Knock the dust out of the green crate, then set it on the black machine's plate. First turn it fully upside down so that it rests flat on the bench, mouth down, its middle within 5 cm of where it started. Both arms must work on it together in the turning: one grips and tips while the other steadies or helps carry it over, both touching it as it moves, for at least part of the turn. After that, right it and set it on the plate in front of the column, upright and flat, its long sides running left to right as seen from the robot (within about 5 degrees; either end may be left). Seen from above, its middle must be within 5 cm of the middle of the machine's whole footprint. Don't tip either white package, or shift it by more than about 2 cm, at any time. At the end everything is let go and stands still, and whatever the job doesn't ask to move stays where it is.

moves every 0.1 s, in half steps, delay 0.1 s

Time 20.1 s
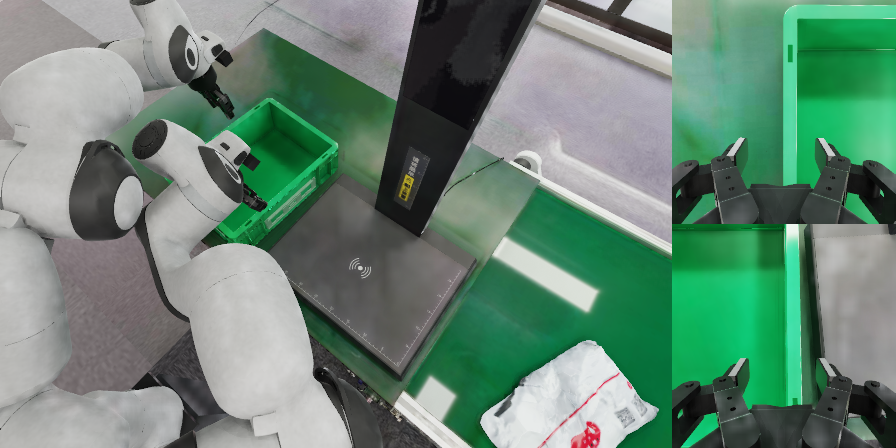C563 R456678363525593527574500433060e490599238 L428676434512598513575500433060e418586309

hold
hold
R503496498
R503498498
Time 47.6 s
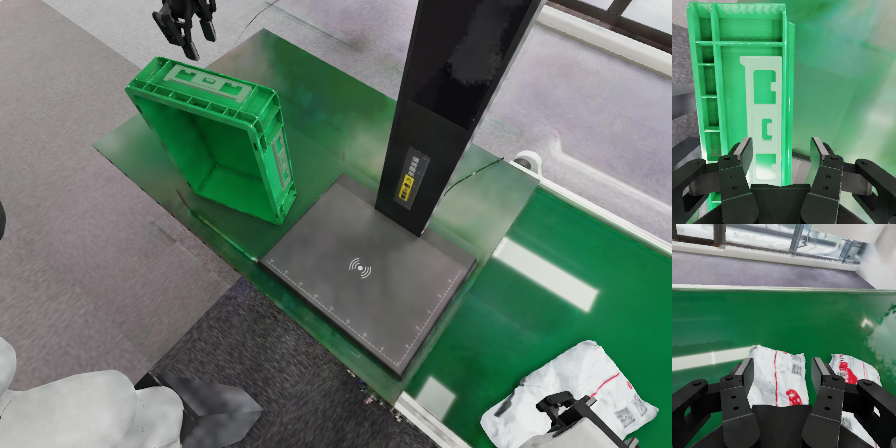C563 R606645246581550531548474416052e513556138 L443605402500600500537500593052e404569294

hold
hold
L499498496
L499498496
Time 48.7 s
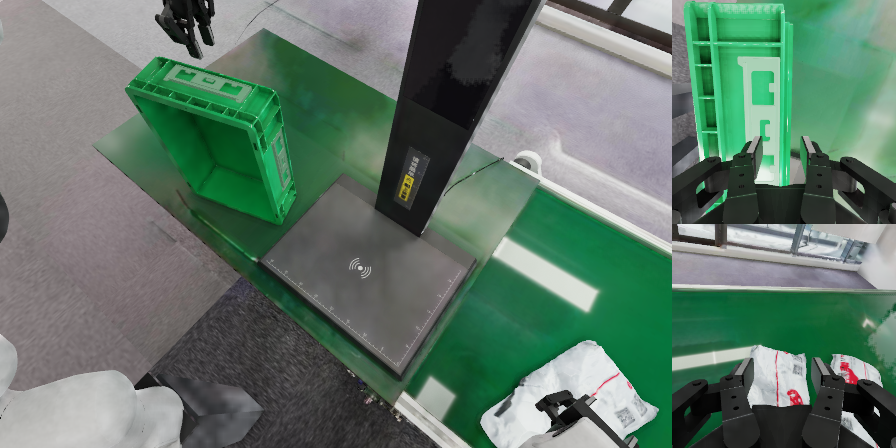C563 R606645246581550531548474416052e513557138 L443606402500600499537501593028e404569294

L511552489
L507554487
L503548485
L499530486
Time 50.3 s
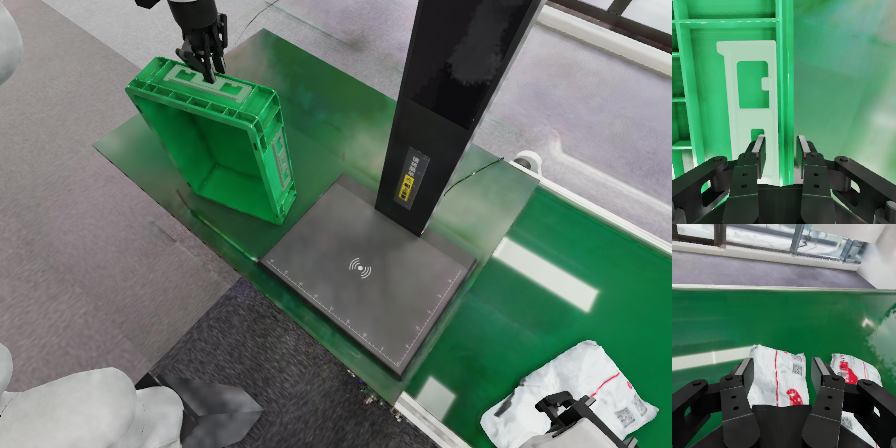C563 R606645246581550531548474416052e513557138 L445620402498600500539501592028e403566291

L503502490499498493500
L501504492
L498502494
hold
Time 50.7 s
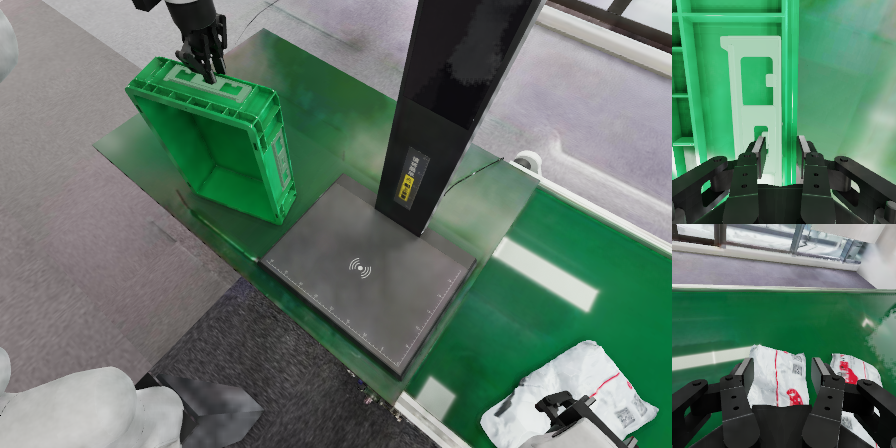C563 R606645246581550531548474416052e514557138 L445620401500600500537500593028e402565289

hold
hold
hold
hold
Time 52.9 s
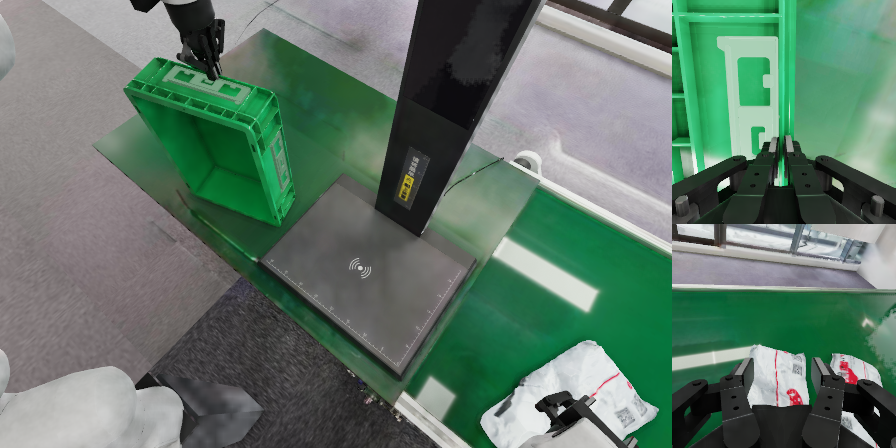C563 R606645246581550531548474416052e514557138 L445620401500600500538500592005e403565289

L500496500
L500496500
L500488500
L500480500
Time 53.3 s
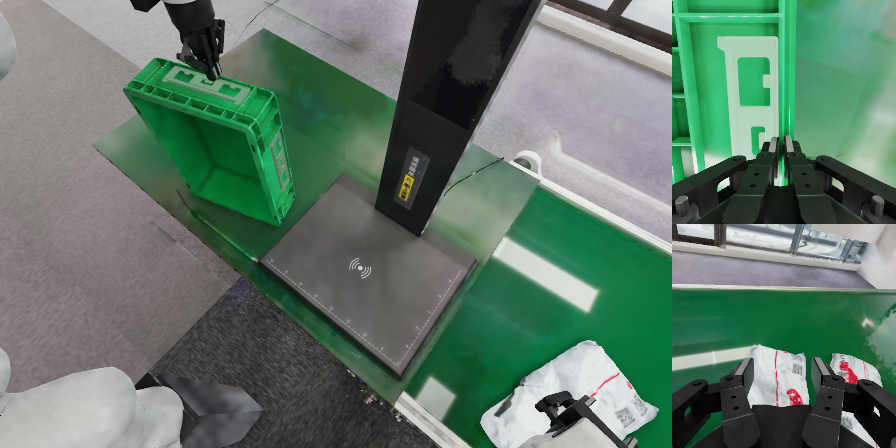C563 R606645246581550531548474416052e514557138 L445620400500600499538501592005e403565289

L504462505504502499495
L507444512506502498495
L517430532514508495495
L527424550519512492495
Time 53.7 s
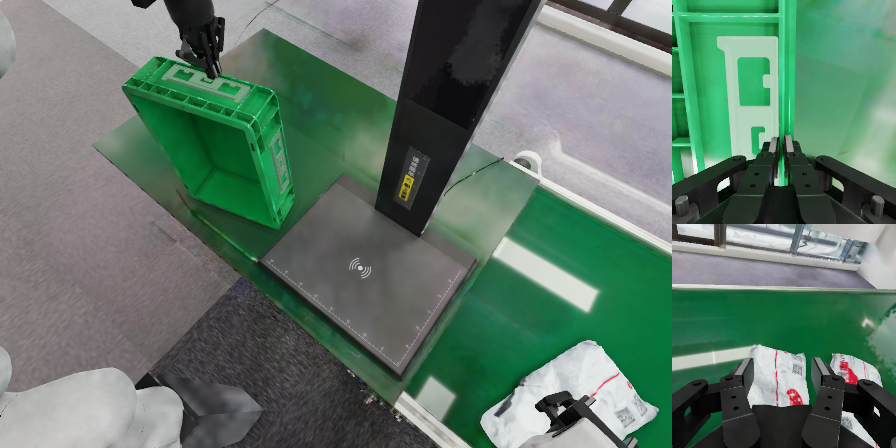C563 R606645246581550531548474416052e514557138 L446615401501600500540500592005e403566291

L541438572526518488495
L549454586532522485495
L539472579529518488495
L540484583530518487495
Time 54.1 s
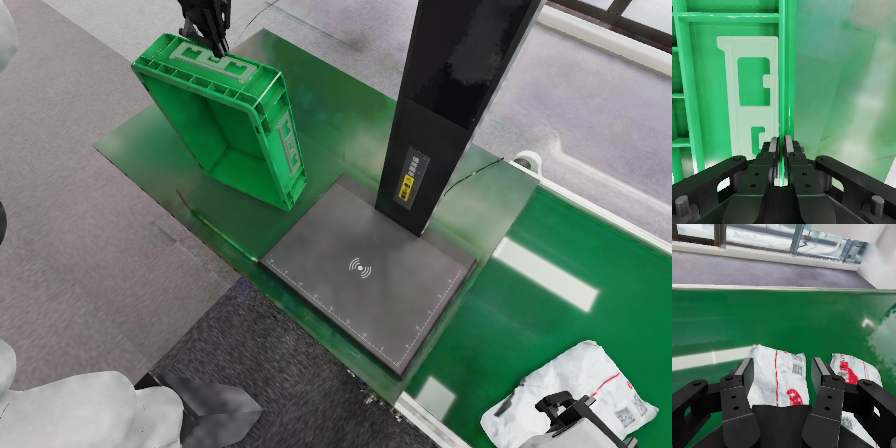C563 R606645246581550531548474416052e514557138 L453611409509599509548488587005e404569294

L537488580530518489495
L536486579530516489495
L525482562525512493495
L523478556523510494495
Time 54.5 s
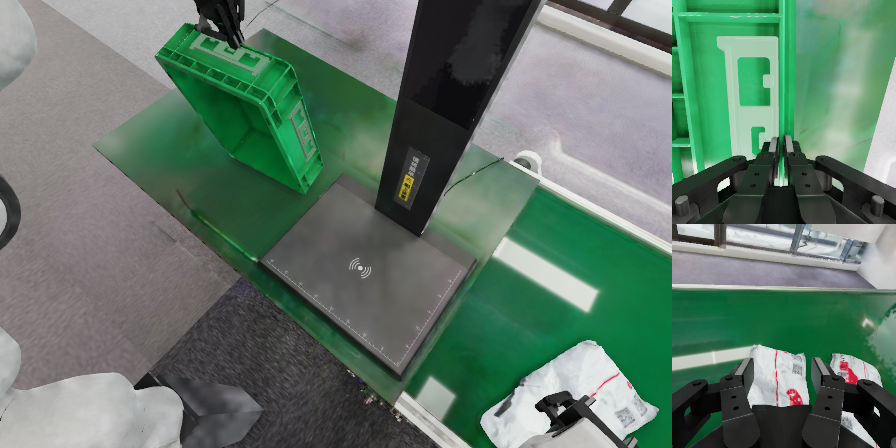C563 R606645246581550531548474416052e514557138 L458613416515598515553479582005e405571297

L518476549523508494495
L518474549523508494495
L516474546522506496496
L515476542520506497496
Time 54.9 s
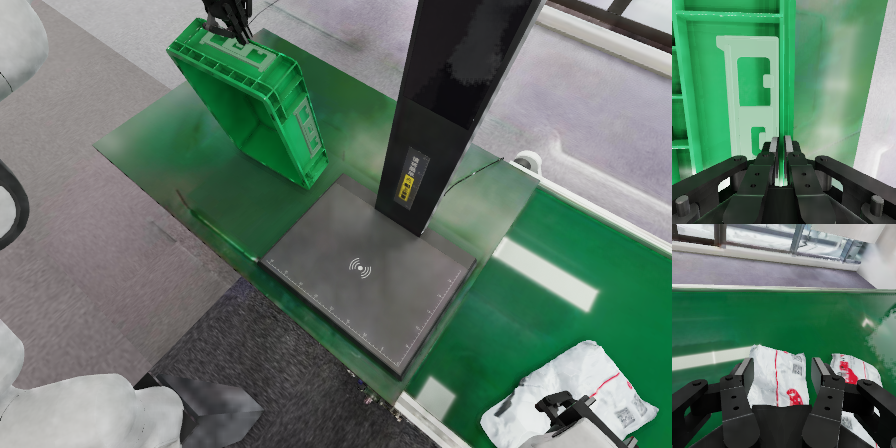C563 R606645246581550531548474416052e514557138 L460614420519597518556474579004e405573298

L514474540520504497496
L514472540520504497496
L512472539520504497496
L511472540520504497496
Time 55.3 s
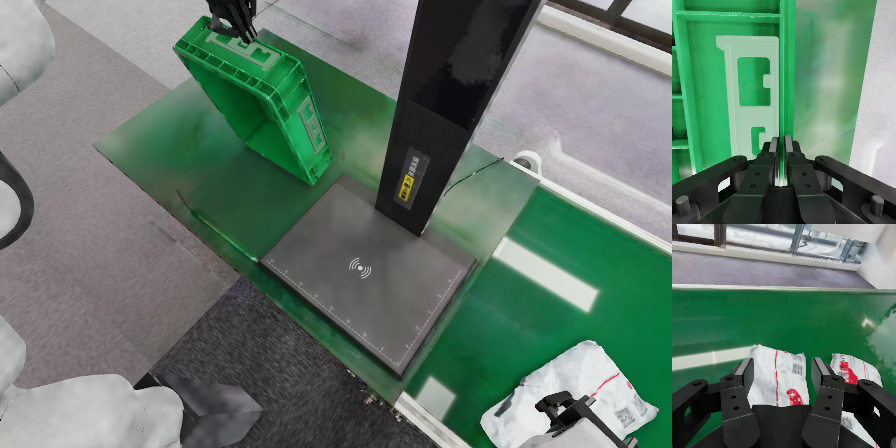C563 R606645246581550531548474416052e514557138 L462615423521596521558471576004e405574300

L508470537518504496496
L506470531516502498496
L504468528516500498496
L501468524514500499496
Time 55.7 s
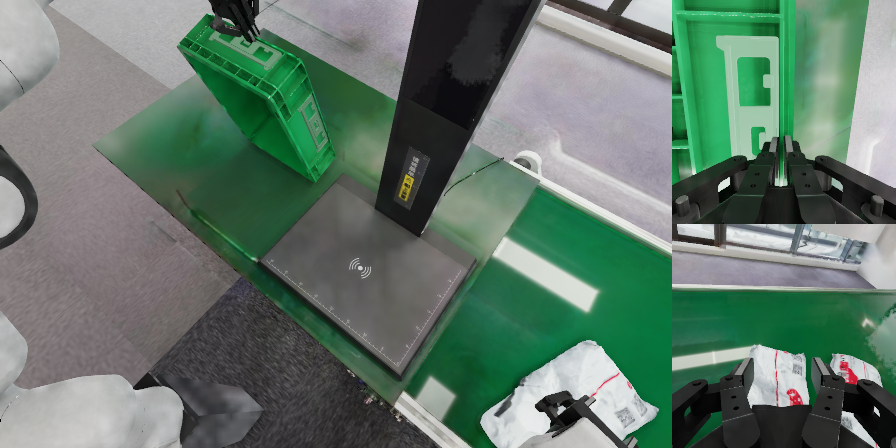C563 R606645246581550531548474416052e513557138 L463615424522595521559469575004e405574300

L503466523514500499496
L503466523514500499496
L503470520514500499496
L501480512510500500496
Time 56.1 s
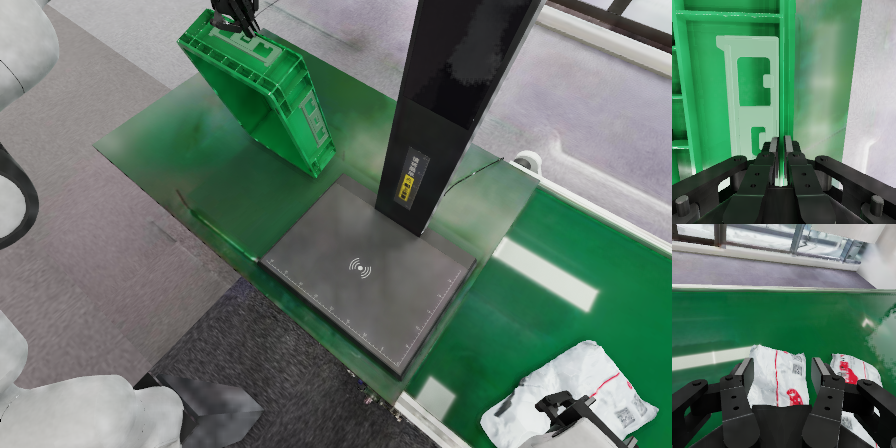C563 R606645246581550531548474416052e513557138 L463612427523594526558466574004e405575300

L500490503
L499498496
L499500493
L499500493
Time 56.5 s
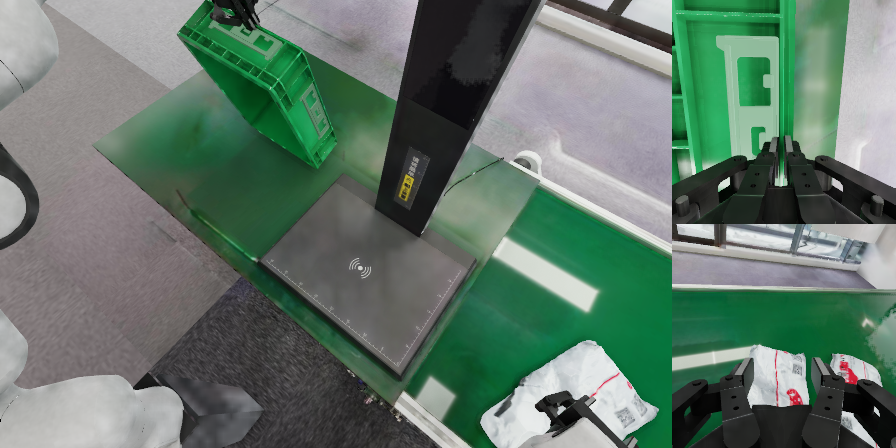C563 R606645246581550531548474416052e513557138 L464611428523593528558463573004e405574300

L498500491
L497500492
L495502494
L495502494
L495504496
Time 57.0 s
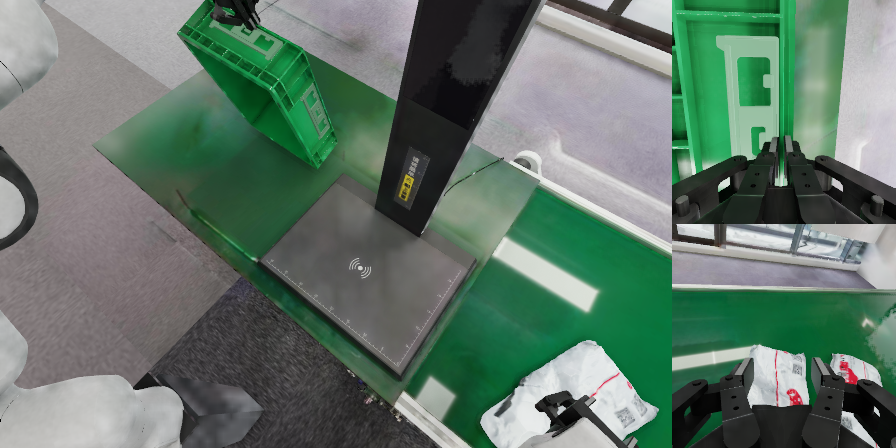C563 R606645246581550531548474416052e513557138 L464611427523593528559464572004e405574300

L495502496
L494502499
hold
hold
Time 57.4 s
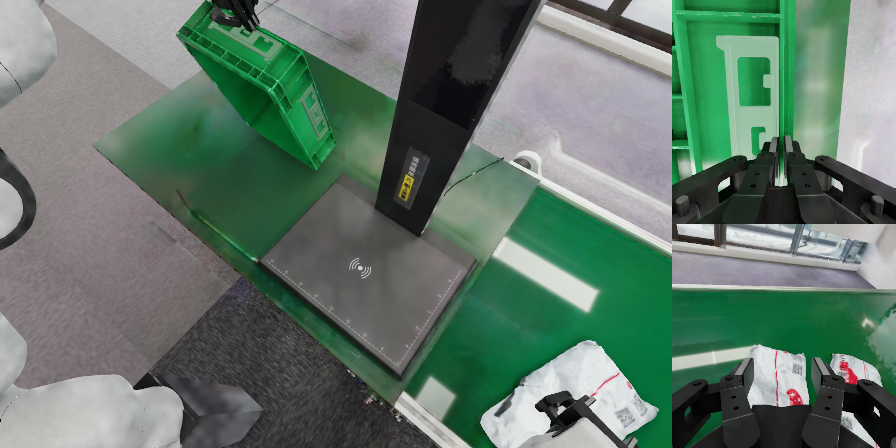C563 R606645246581550531548474416052e513557138 L463611427522593528559464573004e405574300

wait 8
L499504496
L497508492
L486514478503500498496
L473520465505500494496
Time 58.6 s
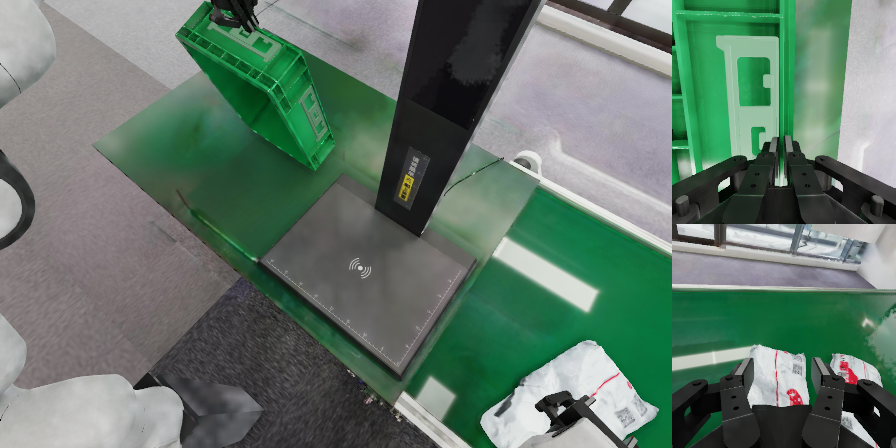C563 R606645246581550531548474416052e513557138 L462612426522593528559464573004e403571297

L457522445508498491496
L443524427510500490496
L447520432508500494496
L441520424509498495496
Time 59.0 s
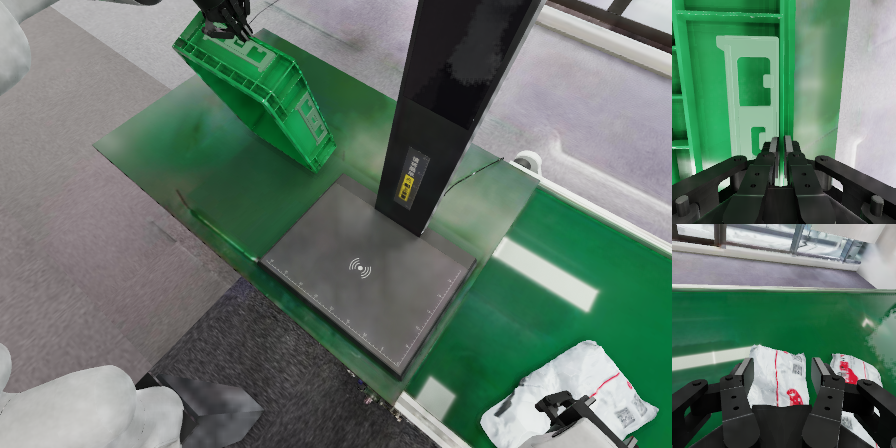C563 R606645246581550531548474416052e513557138 L456615419527591531557459571004e401564287

L440518423511498494496
L451512434512498493496
L444512432515496493496
L439514428514496492496
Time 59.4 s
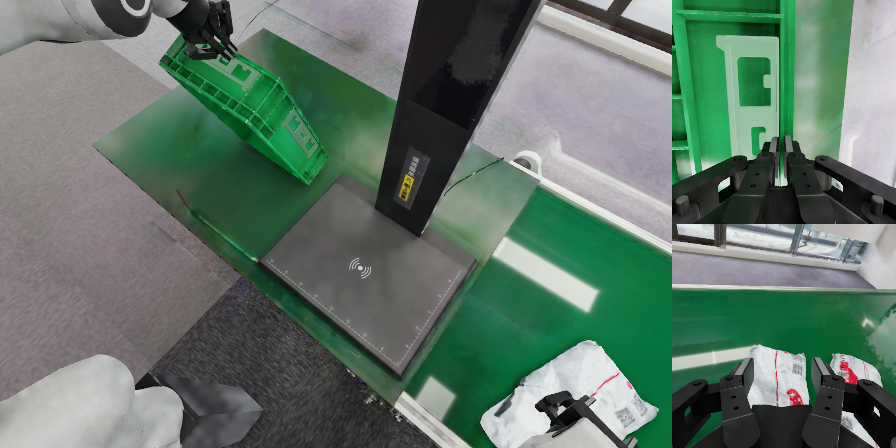C563 R606645246581550531548474416052e513557138 L450617410531588535556453568004e404557272

L439514431514496492496
L433516428515494491496
L433518423515492491496
L431516424515492491496
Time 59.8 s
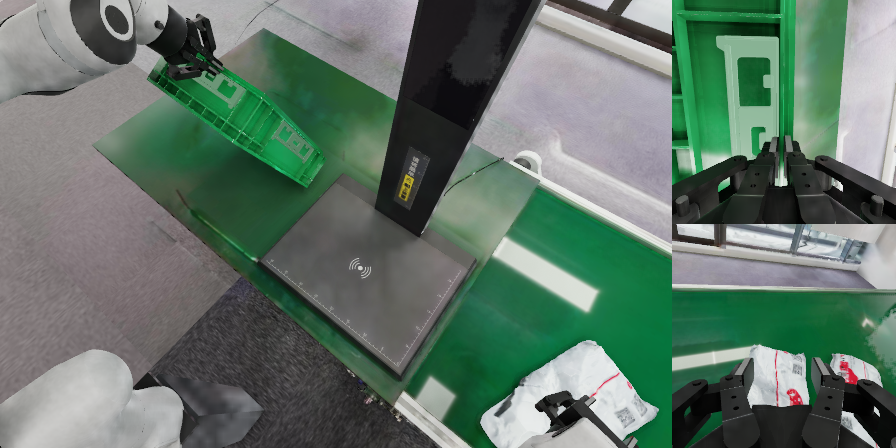C563 R606645246581550531548474416052e513557138 L444619401535585540555447565004e411553259

L429518421517492489496
L429516418519492488496
L433516423517494486496
L434520422517494486496
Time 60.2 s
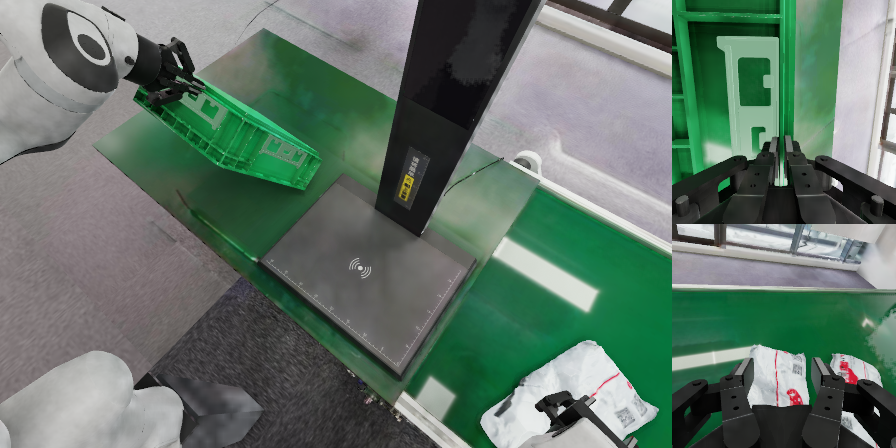C563 R606645246581550531548474416052e513557138 L433622389540579547551439561004e419553245

L435524424519494485496
L442526426519496485496
L442532426519496485496
L445538426521496484496
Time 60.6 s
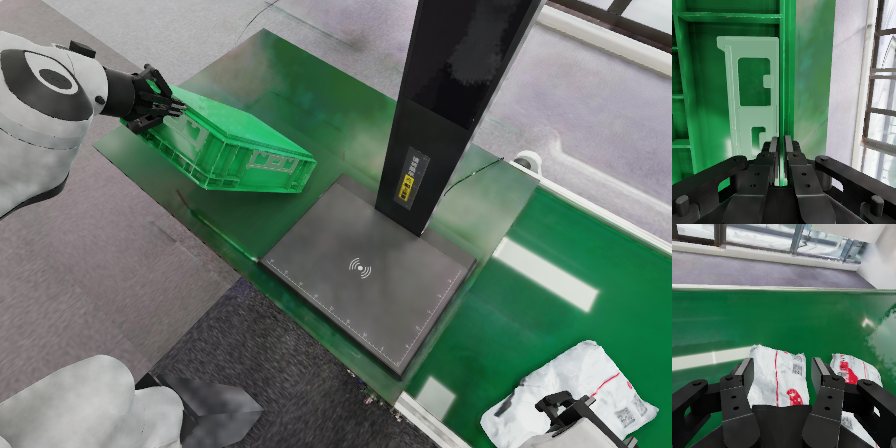C563 R606645246581550531548474416052e513557138 L426626381544573553546431556004e421553236

L449540428519496485496
L449546428521496484496
L452550428521496484496
L454552432518498484496
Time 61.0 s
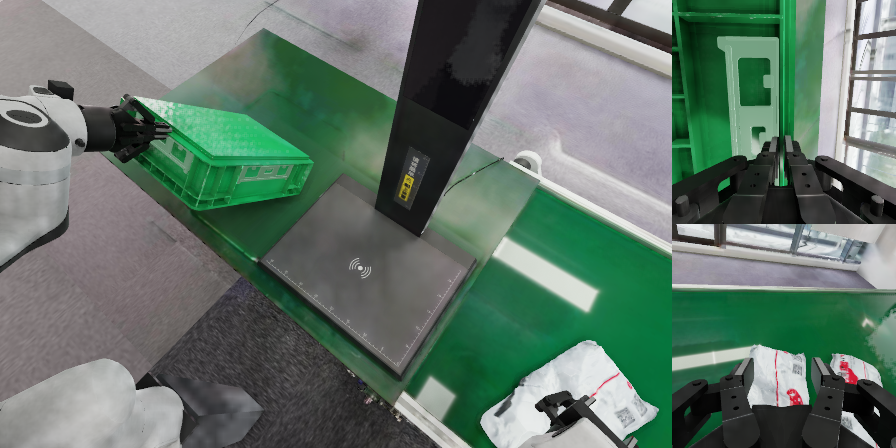C563 R606645246581550531548474416052e513557138 L418634370549563561540422549005e421554228

L454556432518498484496
L457560432519498482496
L462558438519498482495
L469568443521500481495
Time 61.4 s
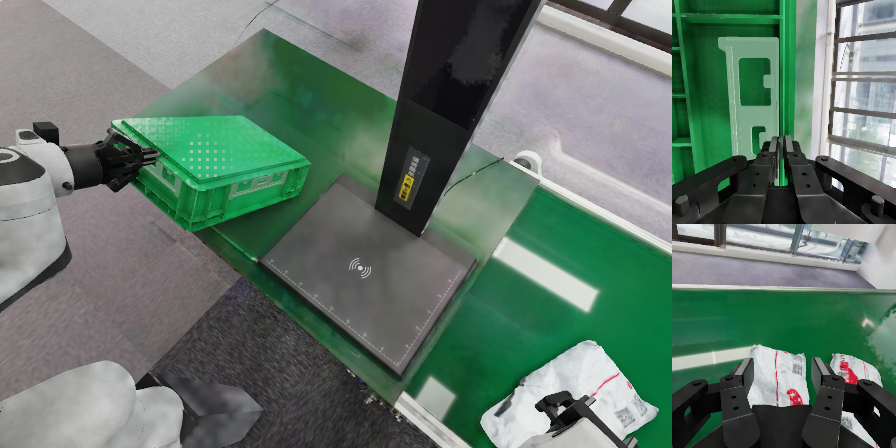C563 R606645246581550531548474416052e513557138 L410642361552554566534416542005e420555225

L475574451522500480495
L483568462521500481495
L496580478522500480495
L506592495524502479495
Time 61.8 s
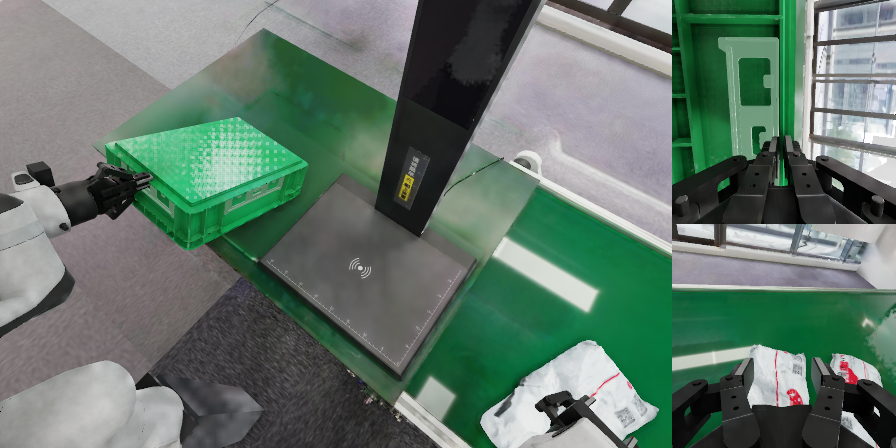C563 R606645246581550531548474416052e513557138 L407650355555543571528410533005e416554227

L512594506521502481495
L515606516520504480496
L517612525520502480496
L518608529521502481496
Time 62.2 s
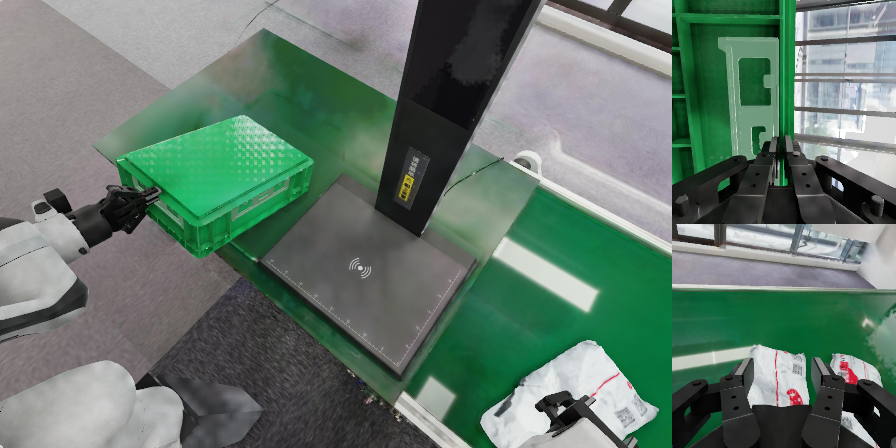C563 R606645246581550531548474416052e513557138 L409662354560528575518404521005e406552243

L515612536521500481496
L515612542521500481496
L512604541519498482496
L507600538518498484496
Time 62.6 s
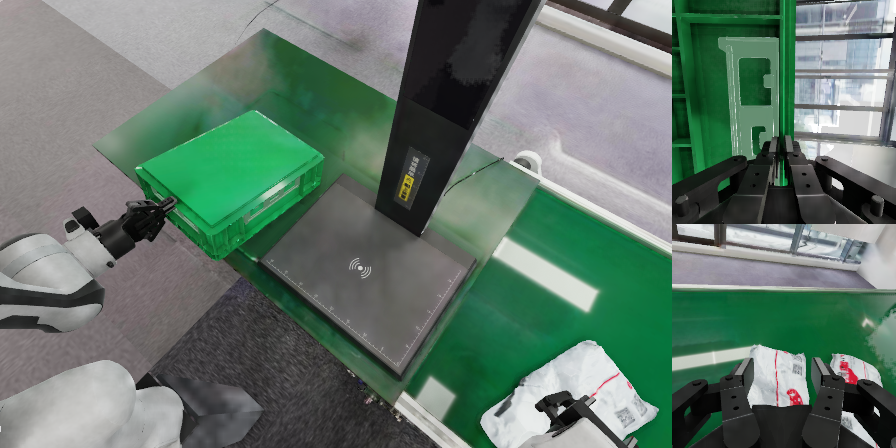C563 R606645246581550531548474416052e513557138 L412673356563516576511401512005e396554262

L503590533515496486496
L499578528513496487496
L497568525510494490496
L495558519508494491496
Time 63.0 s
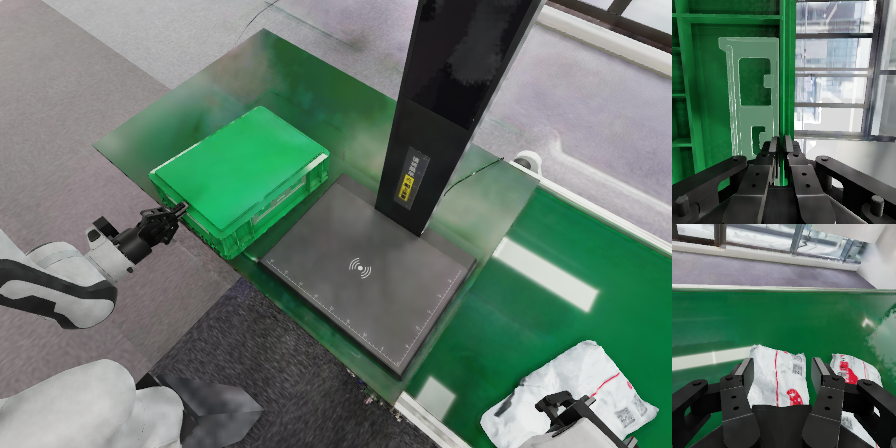C563 R606645246581550531548474416052e513557138 L414682359564507576505400505005e386562279

L494550515507494492496
L494544512505494494495
L493540511505494494495
L492538509504496495495
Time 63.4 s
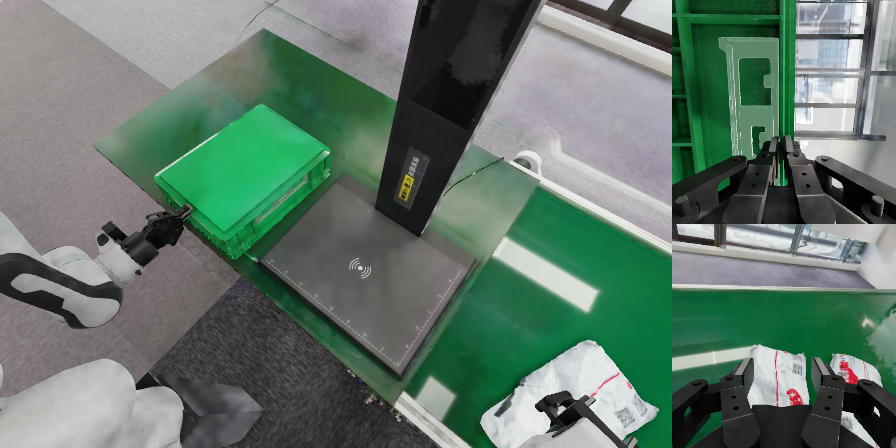C563 R606645246581550531548474416052e513557138 L414687360564503577502400502005e382567286

L492536509504496495495
L492536506504496495495
L491532505504496495495
L491528502502496496495
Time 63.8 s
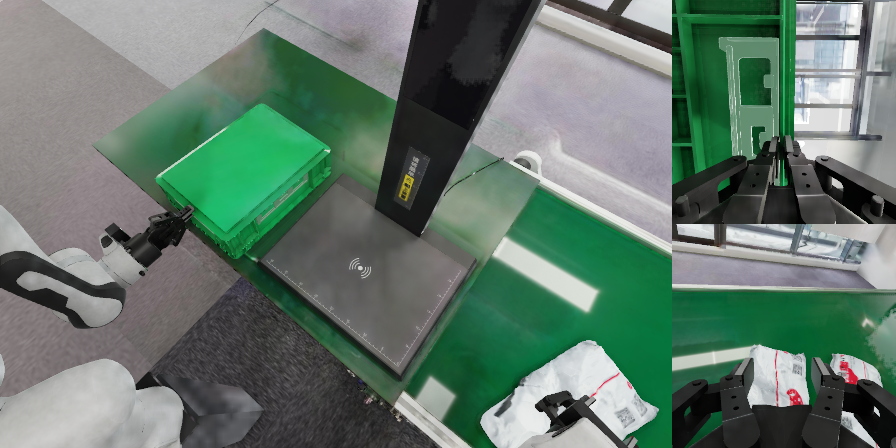C563 R606645246581550531548474416052e513557138 L414689361564501577501400501005e380570289

L491524502
L491522502
L491520502
L491520502
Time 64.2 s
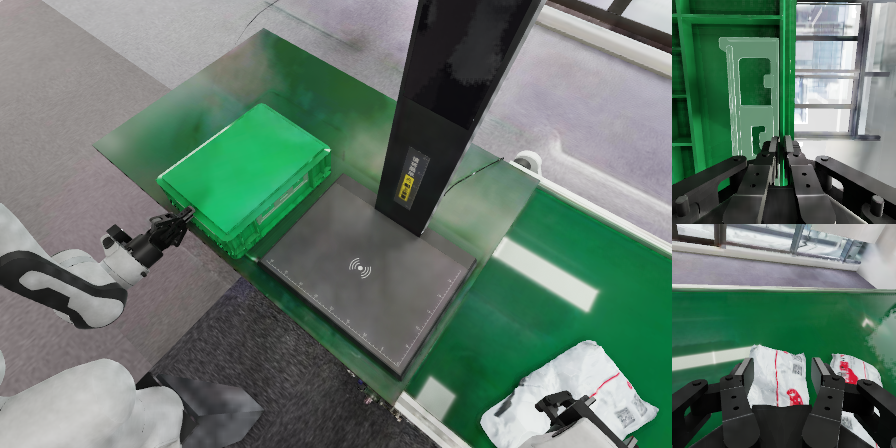C563 R606645246581550531548474416052e513557138 L414689361564501577501400500005e379571290

L491518502
L491514502
L494508502
L495502504
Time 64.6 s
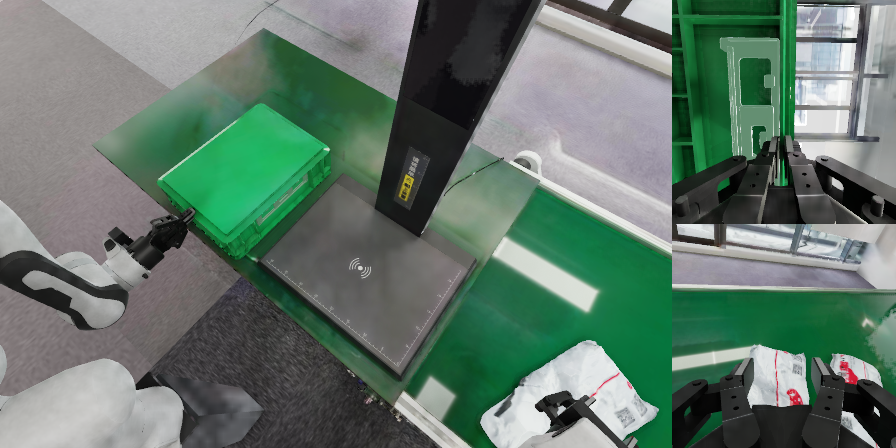C563 R606645246581550531548474416052e513557138 L413692361563500578500400500005e378573292

L498496501
L498494501
L500494500
L500494500
L500494500
L500494500
L500494500
L500494500
L500494500
L500494500500500500523
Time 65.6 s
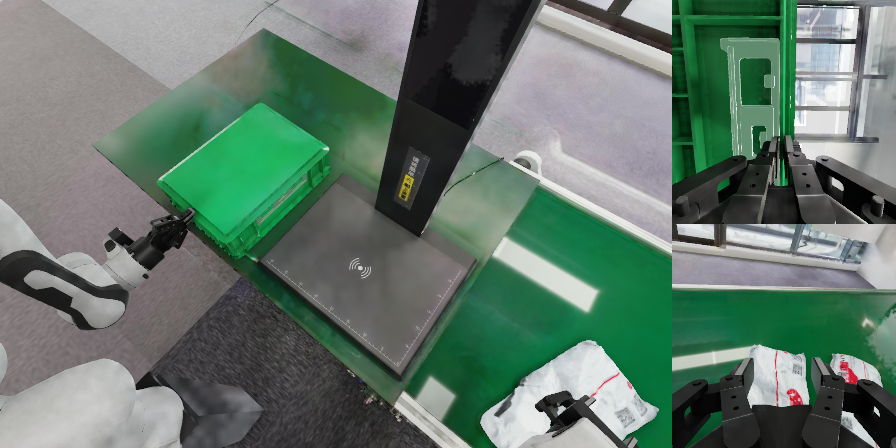C563 R606645246581550531548474416052e513557138 L413692361563500578500400500005e378573293

L500494500500500500523
L500496500500500500523
L503500498498500501511
L505506494
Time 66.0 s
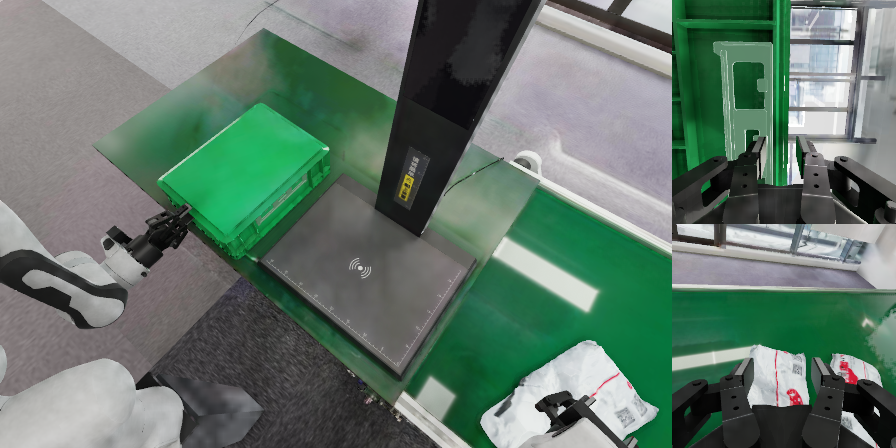C563 R606645246581550531548474416052e513557138 L412690362563499578499400499028e378573292

L505510491
L505512491
L505510494
L503508498
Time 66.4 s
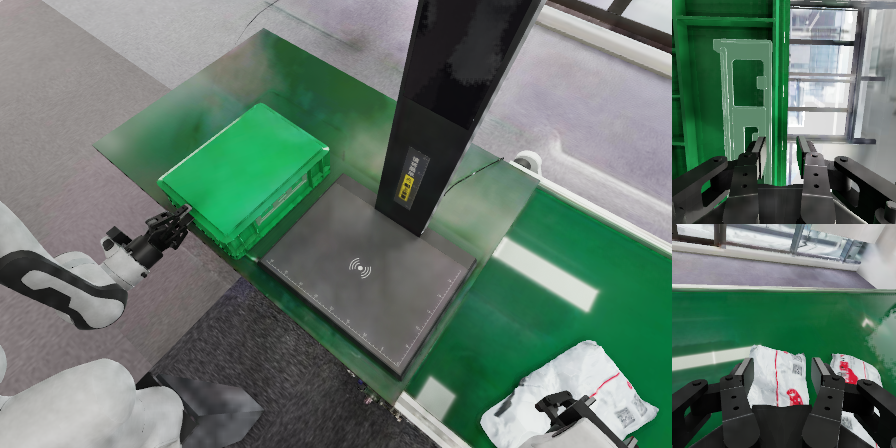C563 R606645246581550531548474416052e513557138 L413691361562499578499400500028e378573292

L503506500
L501506502
L501504502
L502502503
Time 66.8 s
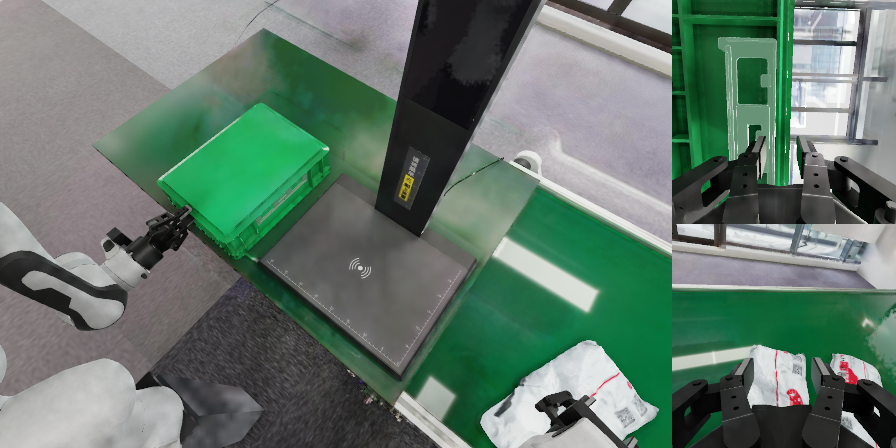C563 R606645246581550531548474416052e513557138 L413691361562500578499400501028e378573292

L500502500
L498502497
L491502489
L486502483
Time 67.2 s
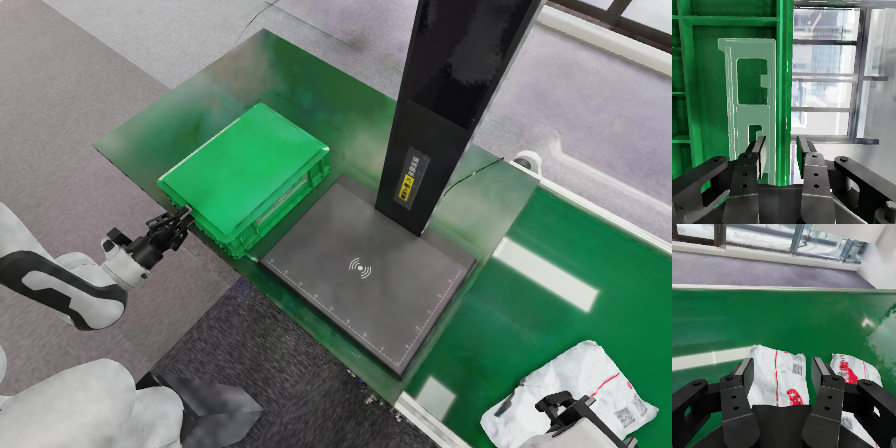C563 R606645246581550531548474416052e513557138 L412691361562500578500400501028e378573292

L487502480
L487500477
L488498474
L488496474
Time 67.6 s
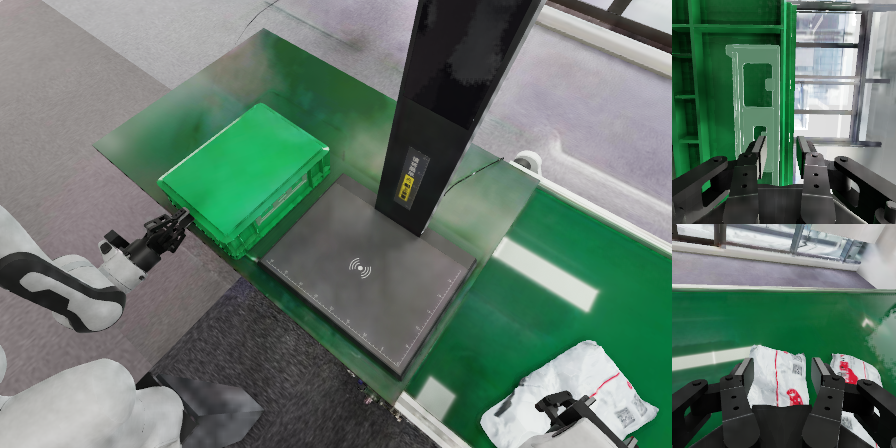C563 R606645246581550531548474416052e513557138 L410692359561502579501400502028e378573292

L490492475503504498500
L492490473503506498500
L492490473505506496500
L494488477505506496500
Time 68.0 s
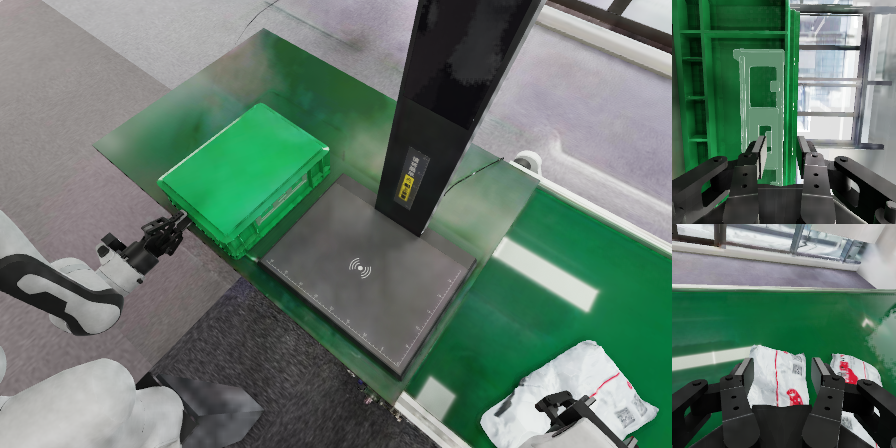C563 R606645246581550531548474416052e513557138 L409693358560503580501400502028e377573291

L497486480505506496500
L501486482505506496500
L502486483505508496500
L502486483505508496500
